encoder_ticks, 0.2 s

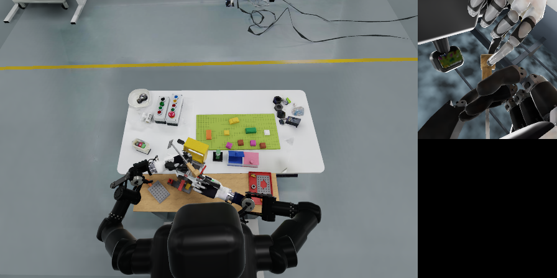R joints 36 -31 11 114 26 15 19, 290 26 325, 48 36 80, 49 65 -58, 37, tips -71 109 181, -80 174 201, -69 120 145, -87 120 134, -108 124 126. L joints -20 26 -70 -94 16 -40 25, 326 62 341, -42 -63 65, 64 -72 -28, 15, tips -1 145 169, 5 186 182, 17 143 132, 32 153 122, 53 161 116. Camera 17 -17 1193, 45 -1 -89, -1 -100 0
2455,1693,2170,3349,2346,2218,2260,37,-71,109,181,-80,174,201,-69,120,145,-87,120,134,-108,124,126,1819,2341,1253,983,2228,1592,2336,15,-1,145,169,5,186,182,17,143,132,32,153,122,53,161,116

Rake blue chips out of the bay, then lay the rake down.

2468,1696,2177,3354,2360,2207,2256,42,-71,109,181,-80,173,201,-69,120,145,-87,120,134,-108,124,126,1819,2342,1253,984,2228,1591,2335,1,-1,145,169,5,186,182,17,143,132,32,153,122,53,161,116
